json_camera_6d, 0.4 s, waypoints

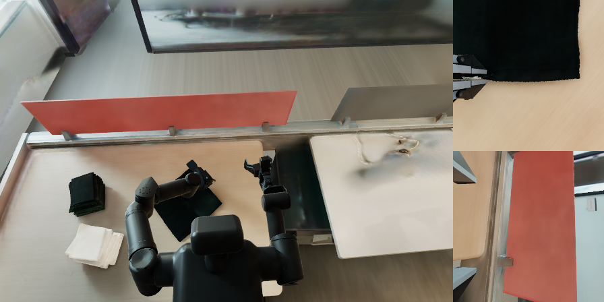R 156 32 1355, -20 -65 73, 98 -17 12, 107. L -120 203 1482, 1 36 93, 75 -61 23, 9. Camera 1402, 0 -52 -85
{"right": {"position": [0.156, 0.032, 1.355], "rotation": [-0.046, -0.739, -0.672, 0.978, -0.169, 0.119], "gripper": 0.107}, "left": {"position": [-0.120, 0.203, 1.482], "rotation": [-0.657, -0.701, 0.278, 0.754, -0.615, 0.232], "gripper": 0.009}}

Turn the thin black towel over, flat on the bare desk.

{"right": {"position": [0.156, 0.032, 1.355], "rotation": [-0.046, -0.739, -0.672, 0.978, -0.169, 0.119], "gripper": 0.107}, "left": {"position": [-0.120, 0.203, 1.482], "rotation": [-0.657, -0.702, 0.274, 0.753, -0.618, 0.225], "gripper": 0.042}}
